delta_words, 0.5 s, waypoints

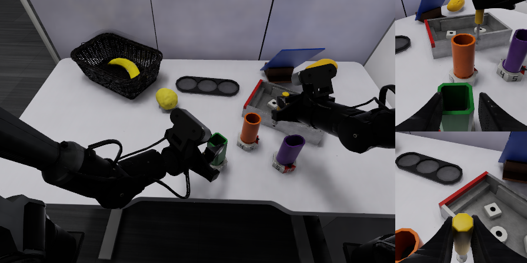R 205 389 415, -28 46 84, 95 1 32, 15. L 30 418 308, 67 40 63, 67 3 -74, 33. Camera 536, -1 77 63, 100 1 0

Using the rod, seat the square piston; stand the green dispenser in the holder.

R left 2 up 3 away 2 tipaway 1 tipright 1 close 15 L left 9 down 11 near 7 tipnear 3 ccw 2 tipleft 1 open 1
